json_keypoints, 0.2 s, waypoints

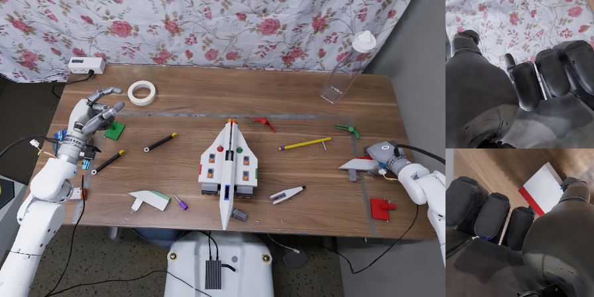R 532 -547 43, 2 -26 -96, -100 7 -4, 48, tips -43 -140 234, -41 -200 237, -13 -144 135, 8 -147 132, 28 -154 129. L 575 288 348, 35 -94 3, 91 33 -26, 45, tips -64 139 226, -64 195 227, -25 147 126, -5 154 128, 13 161 121. Camera 149 4 947, 43 0 -90, 2 -100 1
{"right": {"points": [528.9, -515.7, 158.6, 565.4, -549.4, 44.1, 497.6, -544.9, 41.4], "thumb": [-43.3, -139.5, 234.4], "index": [-40.9, -199.9, 236.6], "middle": [-13.0, -144.2, 134.9], "ring": [7.9, -146.9, 131.7], "little": [28.5, -154.0, 128.9]}, "left": {"points": [532.4, 399.8, 345.0, 604.3, 298.5, 339.6, 545.1, 276.6, 356.6], "thumb": [-63.5, 138.7, 226.0], "index": [-63.6, 194.6, 226.6], "middle": [-24.8, 147.1, 125.9], "ring": [-5.4, 153.7, 128.3], "little": [12.7, 160.8, 120.6]}}

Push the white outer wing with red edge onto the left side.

{"right": {"points": [528.8, -515.7, 173.9, 541.7, -548.7, 58.8, 520.9, -547.2, 57.9]}, "left": {"points": [532.6, 399.3, 344.4, 605.0, 298.0, 338.9, 543.4, 275.7, 356.2], "thumb": [-63.5, 138.9, 226.0], "index": [-63.0, 193.0, 226.4]}}
